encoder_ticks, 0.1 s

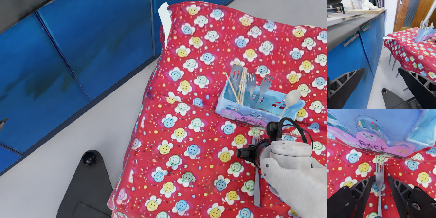R joints 16 -40 -57 -105 122 17 -25, 415 -233 23, 33 10 -94, 27 -96 0, 36. L joints 130 -76 -150 -123 -9 28 -70, 257 404 158, 77 -30 -56, -37 -93 -1, 82. Camera 158 -62 950, 29 11 -95, 34 -94 0
2229,1595,1399,853,3434,2236,1764,36,3529,1187,344,654,1943,2372,1248,82

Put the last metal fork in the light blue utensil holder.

2217,1590,1399,862,3430,2228,1769,36,3529,1187,344,654,1943,2372,1248,82
